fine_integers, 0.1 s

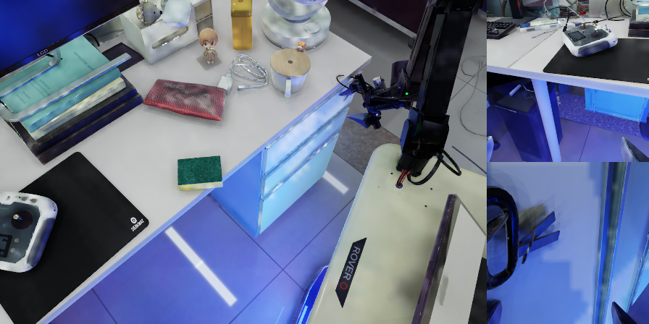R 193 -504 -99, 73 -8 -68, -64 28 -71, 69. L 235 301 121, 98 5 -19, 4 -100 -8, 87. Camera 141 270 724, 24 -47 -85, -89 -46 0
19315,-50442,-9892,-14278,19790,-7116,6921,23495,30073,12089,-23618,293,-19447,8720

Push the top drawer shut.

19957,-50891,-9020,-14535,19073,-7754,7046,23496,30073,12099,-23614,295,-19451,8720
